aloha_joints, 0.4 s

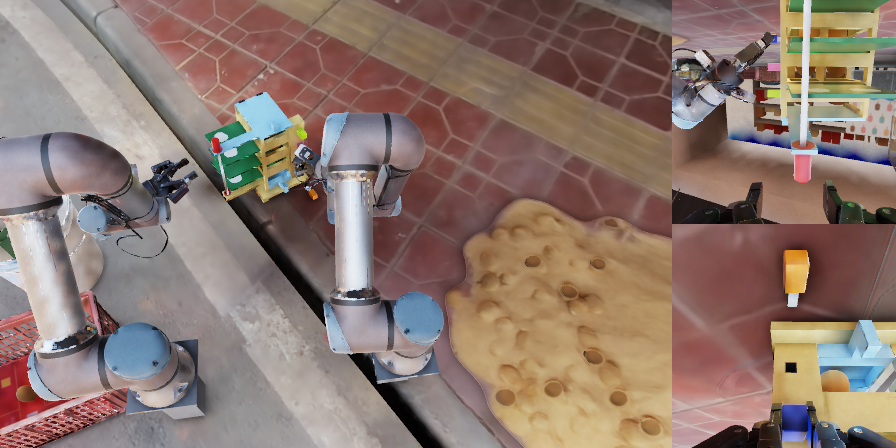R joints 86 -34 113 -213 -68 -20, 692 -118 259, 69 33 -65, -43 90 0, 21. L joints 94 -47 119 -104 -207 152, 569 232 427, 43 -87 25, 90 45 0, 52. Camera -335 -2 1546, 51 -13 -85, -14 -99 6
[1.634, -0.825, 2.078, -1.810, -3.605, 2.647, 0.60, 1.493, -0.595, 1.964, -3.726, -1.185, -0.350, 0.24]

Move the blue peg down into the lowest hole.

[1.634, -0.825, 2.078, -1.810, -3.605, 2.647, 0.60, 1.457, -0.608, 2.061, -3.800, -1.159, -0.378, 0.00]
